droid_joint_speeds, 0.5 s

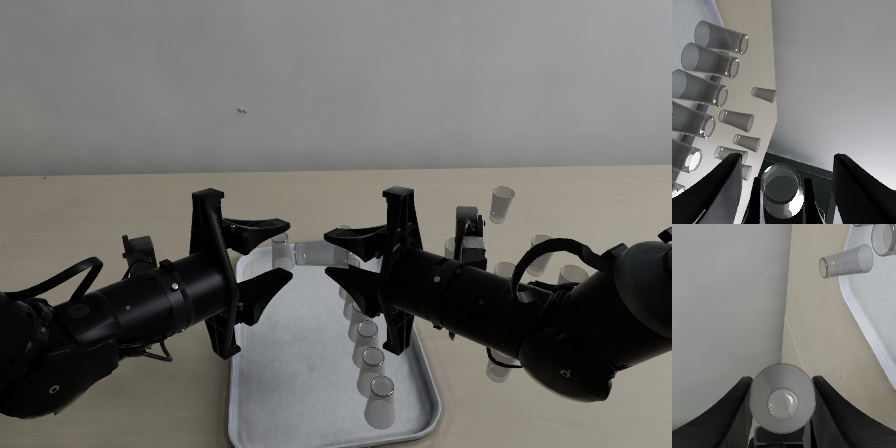R joints 28 112 -35 -23 -60 110, 350 -21 147, 63 75 -20, -28 -2 -96, 32. L joints -31 105 -31 14 -57 -106, 350 46 150, 72 -66 -22, 28 -1 96, 49. Camera 6 -21 462, 78 1 -63, 0 -100 -2

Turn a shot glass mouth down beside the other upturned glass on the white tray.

[0.00, 0.00, 0.00, 0.00, 0.00, -0.01, 0.72, -0.15, 0.08, -0.10, -0.17, 0.02, 0.06, 0.64]
